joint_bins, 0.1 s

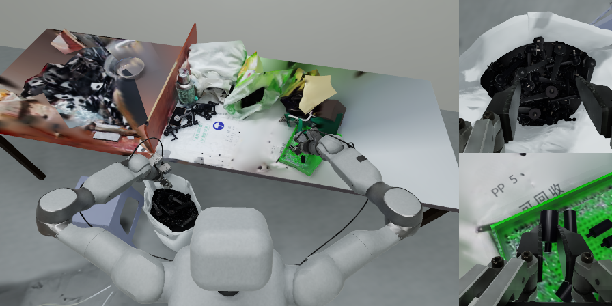R joints 48 33 -96 81 83 -33 -17, 660 -306 76, 51 24 -82, 58 -80 13, 16. L joints -38 -29 97 -91 -75 40 19, 515 314 -58, 22 -20 -96, -67 -74 0, 49. Camera -118 8 1173, 56 0 -83, 3 -100 2

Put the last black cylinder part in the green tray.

126 130 122 127 131 137 132 0 128 128 128 128 128 128 128 127
